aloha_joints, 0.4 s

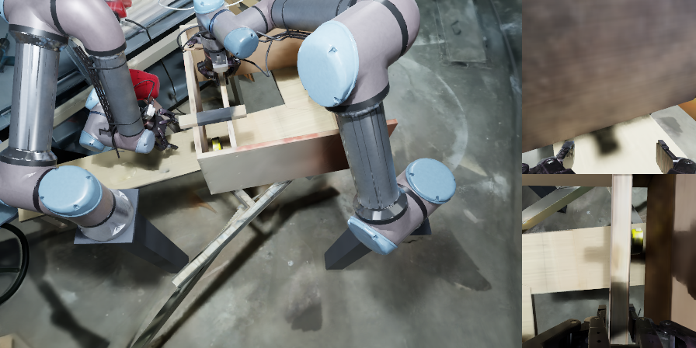R joints 128 -56 89 -122 -90 28, 444 95 239, 0 0 -100, -17 98 0, 26. L joints 76 -31 139 -203 -140 -96, 336 265 55, -12 -75 -65, -99 16 -1, 87. Camera -289 -13 1149, 40 -1 -92, -3 -100 0
[1.329, -0.547, 2.418, -3.539, -2.447, -1.682, 1.00, 2.234, -0.973, 1.546, -2.136, -1.563, 0.496, 0.30]

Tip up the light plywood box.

[1.329, -0.547, 2.418, -3.539, -2.447, -1.682, 1.00, 2.233, -0.973, 1.545, -2.134, -1.562, 0.504, 0.23]
